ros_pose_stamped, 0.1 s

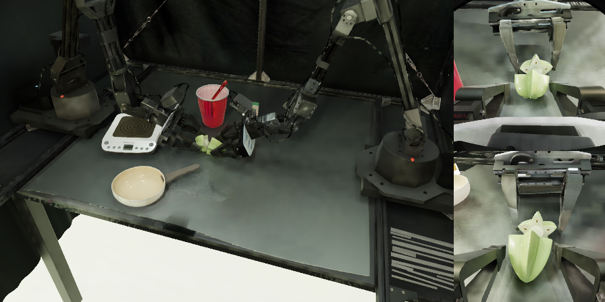R -23 8 24, -16 90 -40, 98 18 0, 54. L -17 57 23, 9 -91 -40, -100 -9 -1, 54. Camera -789 -276 617, 76 25 -60, 31 -95 0
right_pose: {position: {x: -0.0233, y: 0.0084, z: 0.0236}, orientation: {x: -0.537, y: -0.641, z: -0.351, w: 0.422}}
right_gripper: {position: 0.0538}
left_pose: {position: {x: -0.0170, y: 0.0572, z: 0.0227}, orientation: {x: 0.616, y: -0.565, z: 0.407, w: 0.368}}
left_gripper: {position: 0.0537}

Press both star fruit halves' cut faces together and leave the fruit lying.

right_pose: {position: {x: -0.0232, y: 0.0083, z: 0.0242}, orientation: {x: -0.539, y: -0.639, z: -0.353, w: 0.421}}
right_gripper: {position: 0.0467}
left_gripper: {position: 0.0469}
